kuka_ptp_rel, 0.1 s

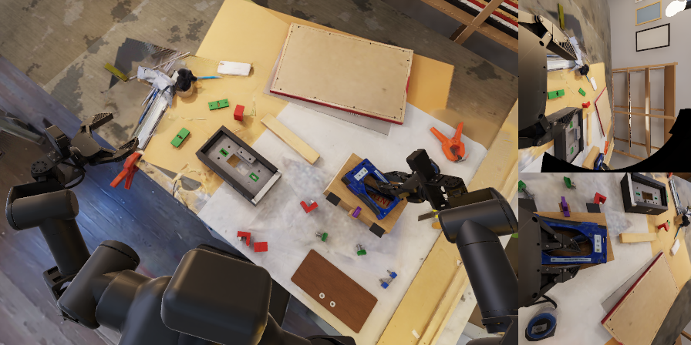R joints 66 -111 -56 -91 -57 30 47, 531 -342 88, 25 44 -86, 87 -50 0, 34. L joints 18 20 59 -138 24 52 -60, 376 444 211, 91 -34 -26, -36 -93 -3, 108. Camera 158 -38 957, 27 9 -96, 36 -93 1

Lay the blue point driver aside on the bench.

R: PTP_REL {A1 -0.04, A2 0.08, A3 0.02, A4 -0.10, A5 0.04, A6 -0.05, A7 -0.02}
R: GRIP(0.0)
